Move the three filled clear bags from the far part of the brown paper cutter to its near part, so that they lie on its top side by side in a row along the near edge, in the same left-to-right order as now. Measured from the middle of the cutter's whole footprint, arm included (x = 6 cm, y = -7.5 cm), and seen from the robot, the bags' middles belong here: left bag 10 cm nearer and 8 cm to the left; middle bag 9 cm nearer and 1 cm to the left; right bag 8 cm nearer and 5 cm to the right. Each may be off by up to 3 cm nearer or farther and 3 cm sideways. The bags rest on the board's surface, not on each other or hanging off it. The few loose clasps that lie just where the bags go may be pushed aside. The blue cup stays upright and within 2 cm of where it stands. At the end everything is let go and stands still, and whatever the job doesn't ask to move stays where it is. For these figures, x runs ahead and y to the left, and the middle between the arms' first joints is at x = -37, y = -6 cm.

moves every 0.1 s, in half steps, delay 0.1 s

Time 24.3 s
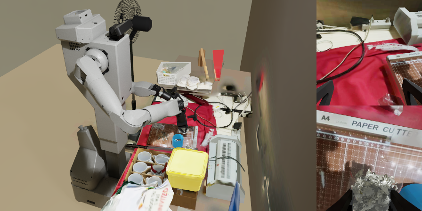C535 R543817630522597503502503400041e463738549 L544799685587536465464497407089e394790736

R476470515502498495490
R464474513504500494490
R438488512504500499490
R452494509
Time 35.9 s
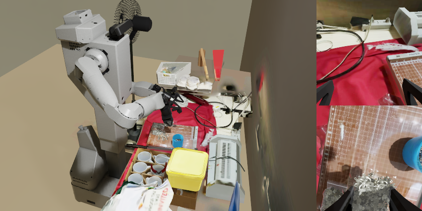C535 R521804633530595507507505400043e458722537 L544799685587536465464497407089e394790736

R441530472498498505490
R442532470e435540474
R443534467499498503490e425550476
R438542465498498505490e424552479
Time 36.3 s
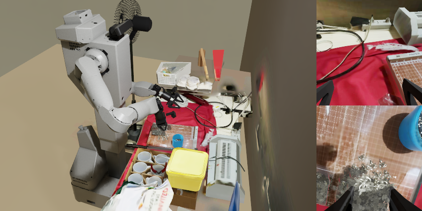C535 R511810628528596506509504400043e449725532 L544799685587536465464497407089e394790736

R437542467496498508490
R459526481
R480522492e468532499
R503518497497498497490e470542506
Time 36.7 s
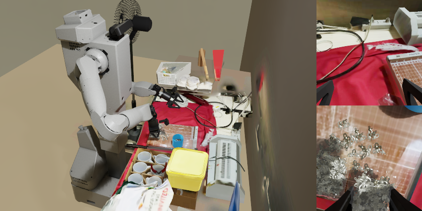C535 R500819622523597505510503400043e438732529 L544799685587536465464497407089e394790736

R497526497
R480536497498498505490
R491520499e477532506
R506508500e477534508
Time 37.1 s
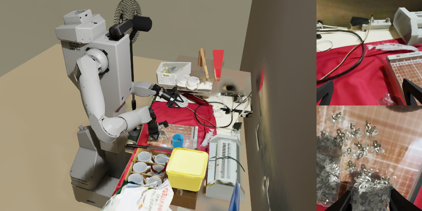C535 R498824621523597504511502401043e434737530 L544799685587536465464497407089e394790736

R501510497497500499490
R489518498
R493514498
R503506497e483522506
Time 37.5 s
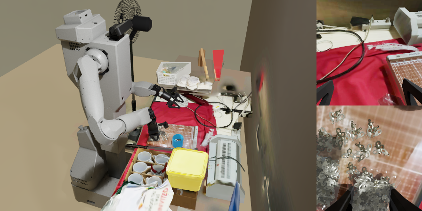C535 R498827622523597504512501401043e432741531 L544799685587536465464497407089e394790736

R506500498497500499520e485520505
R497502499498500501520
R494502500499498503518e494508502
Re490510502
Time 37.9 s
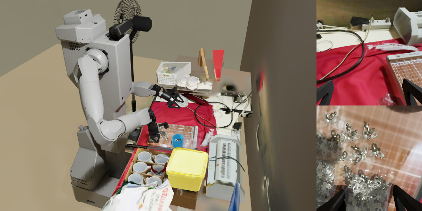C535 R499827621525597503512500401060e431742531 L544799685587536465464497407089e394790736

hold
hold
R504496499
R504496499
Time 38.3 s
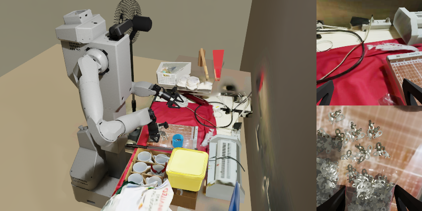C535 R498827622524597504513500401061e430743532 L544799685587536465464497407089e394790736

R503498497
hold
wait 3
R497450499502498487500
R495402498504494475500
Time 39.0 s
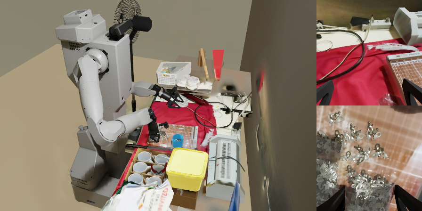C535 R499826621525597503513500401061e429743531 L544799685587536465464497407089e394790736

R470382481507488466529e398464452
R462388460507488459529e356462450
R459438462504494475516e387476464
R448484479502496495500e427484480
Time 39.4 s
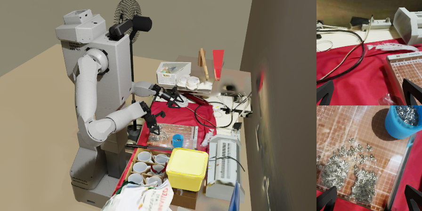C535 R498806619546588508519499402089e418737525 L544799685587536465464497407089e394790736

R474496492
hold
R506496504
R503498501
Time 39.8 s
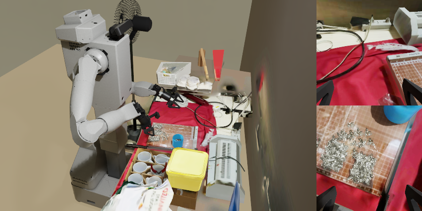C535 R491806617545589510521500402089e409735522 L544799685587536465464497407089e394790736

hold
hold
hold
hold
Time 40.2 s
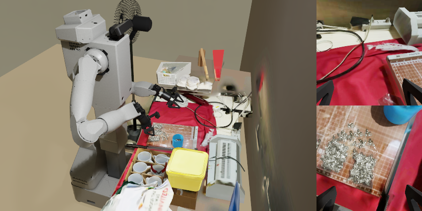C535 R492806617546588510521500402089e409735522 L544799685587536465464497407089e394790736

hold
hold
hold
hold
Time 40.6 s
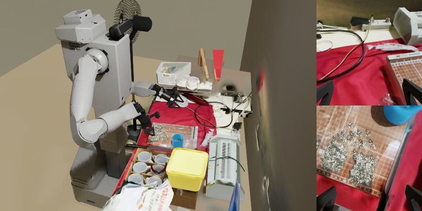C535 R492806617546588510521500402089e409735522 L544799685587536465464497407089e394790736

hold
hold
hold
hold
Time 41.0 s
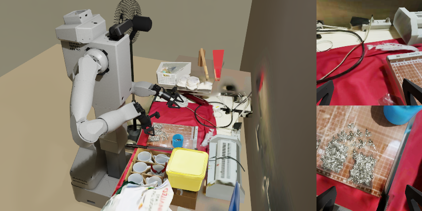C535 R492806617546588510521500402089e409735522 L544799685587536465464497407089e394790736

done
